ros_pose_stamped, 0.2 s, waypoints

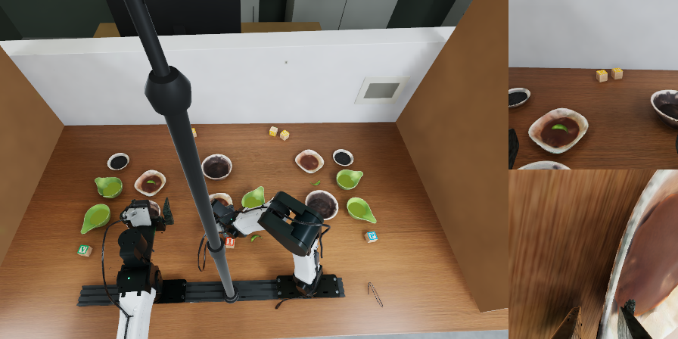R 259 26 19, 53 18 -83, 77 30 56, 18. L 242 255 191, 100 3 -8, 3 -100 2, 101. Camera -175 -49 995, 55 -4 -83, -4 -100 2
right_pose: {position: {x: 0.2594, y: 0.0261, z: 0.0194}, orientation: {x: 0.544, y: 0.786, z: 0.235, w: 0.175}}
right_gripper: {position: 0.0181}
left_pose: {position: {x: 0.2423, y: 0.2552, z: 0.1912}, orientation: {x: -0.734, y: -0.019, z: -0.679, w: 0.002}}
left_gripper: {position: 0.1008}

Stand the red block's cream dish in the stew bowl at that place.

right_pose: {position: {x: 0.2607, y: 0.0317, z: 0.0207}, orientation: {x: 0.543, y: 0.787, z: 0.240, w: 0.166}}
right_gripper: {position: 0.0178}
left_pose: {position: {x: 0.2423, y: 0.2552, z: 0.1915}, orientation: {x: -0.734, y: -0.019, z: -0.679, w: 0.002}}
